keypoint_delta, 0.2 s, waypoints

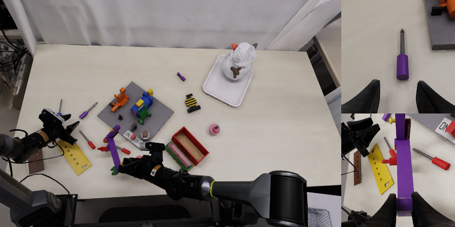R -61 723 146, -67 64 38, 73 67 16, 15. L -306 819 322, 40 58 71, 80 14 -58, 38. Camera 859, 10 91 41, 99 -11 0

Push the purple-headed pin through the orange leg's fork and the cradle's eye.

R500500500511510502489490497 L503499498509493497502495503
